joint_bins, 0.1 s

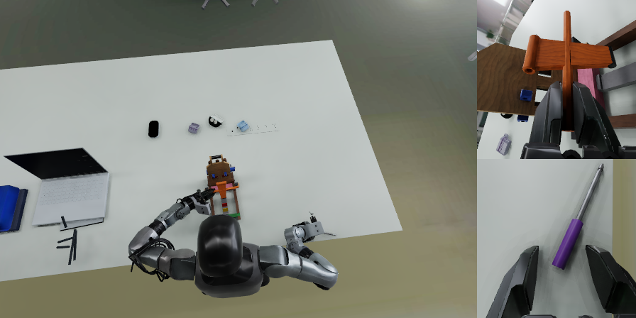R joints 19 -63 28 -29 99 -45 -71, 94 -360 11, 12 -66 -74, -99 -15 -3, 43. L joints -41 72 -59 -8 -3 -21 -3, 282 59 90, 49 -81 -33, -63 -6 -78, 9. Camera 24 -35 1083, 38 -3 -93, -7 -100 0

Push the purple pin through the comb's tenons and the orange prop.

129 128 128 128 128 129 128 137 128 128 128 128 128 128 128 0
